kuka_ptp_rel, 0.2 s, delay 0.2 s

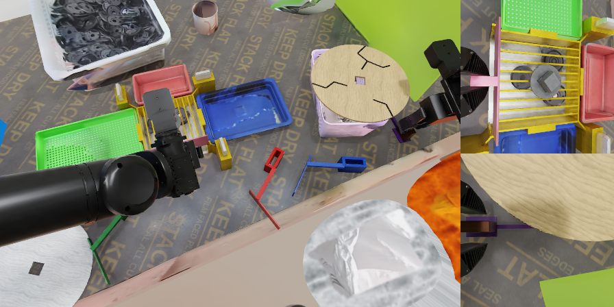R joints -30 -80 23 -85 -105 78 -23, 390 -539 44, 21 -3 -98, -10 -99 0, 35. L joints -110 24 -125 -111 152 -5 58, 497 28 70, 49 -3 -87, -6 -100 0, 12. Camera 169 21 705, 41 -15 -90, -34 -94 0

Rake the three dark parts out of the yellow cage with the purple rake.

R: PTP_REL {A1 -0.70, A2 0.66, A3 0.08, A4 0.58, A5 0.00, A6 0.86, A7 -0.63}
R: GRIP(0.0)
L: PTP_REL {A1 -2.32, A2 3.93, A3 0.37, A4 0.85, A5 -1.08, A6 7.56, A7 -2.84}
L: GRIP(0.0)
